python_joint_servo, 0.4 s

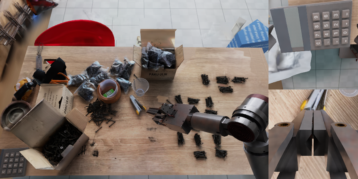R joints 144 -76 -107 -82 44 91 -13, 471 -85 73, 35 51 -79, 82 -57 0, 1. L joints 35 46 -64 -114 -80 130 -68, 314 474 124, -1 1 -100, -2 -100 -1, 83. Camera 266 -14 757, 40 0 -91, 0 -100 1
right.servo_j([2.513, -1.327, -1.866, -1.436, 0.773, 1.591, -0.234])
right.gripper.move(0.001)
left.servo_j([0.604, 0.810, -1.118, -1.986, -1.403, 2.271, -1.180])
left.gripper.move(0.083)

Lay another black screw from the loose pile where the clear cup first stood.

right.servo_j([2.493, -1.162, -1.776, -1.350, 0.863, 1.561, -0.351])
right.gripper.move(0.000)
